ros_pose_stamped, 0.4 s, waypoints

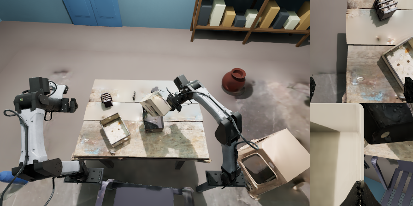R 321 -47 196, -22 71 -67, -50 -67 -54, 3. L 275 445 300, 47 -1 -88, 0 -100 1, 94. Camera -144 -11 990, 54 2 -84, 2 -100 0
right_pose: {position: {x: 0.3206, y: -0.0468, z: 0.1957}, orientation: {x: -0.891, y: 0.204, z: 0.201, w: 0.351}}
right_gripper: {position: 0.0030}
left_pose: {position: {x: 0.2751, y: 0.4453, z: 0.3000}, orientation: {x: 0.971, y: 0.002, z: 0.240, w: 0.005}}
left_gripper: {position: 0.0940}

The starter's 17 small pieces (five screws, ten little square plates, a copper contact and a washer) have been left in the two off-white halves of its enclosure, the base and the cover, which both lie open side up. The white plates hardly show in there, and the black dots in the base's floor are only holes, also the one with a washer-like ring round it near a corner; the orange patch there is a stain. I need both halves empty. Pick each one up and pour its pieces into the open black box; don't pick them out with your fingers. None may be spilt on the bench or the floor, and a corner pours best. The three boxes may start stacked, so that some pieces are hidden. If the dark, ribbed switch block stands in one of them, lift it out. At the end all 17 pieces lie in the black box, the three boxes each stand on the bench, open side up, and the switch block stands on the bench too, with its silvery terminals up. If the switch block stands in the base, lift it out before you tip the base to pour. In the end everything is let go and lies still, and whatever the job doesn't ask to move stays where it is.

right_pose: {position: {x: 0.3552, y: -0.1086, z: 0.2130}, orientation: {x: -0.941, y: 0.157, z: 0.006, w: 0.298}}
right_gripper: {position: 0.0000}
left_pose: {position: {x: 0.2750, y: 0.4452, z: 0.3001}, orientation: {x: 0.971, y: 0.002, z: 0.240, w: 0.005}}
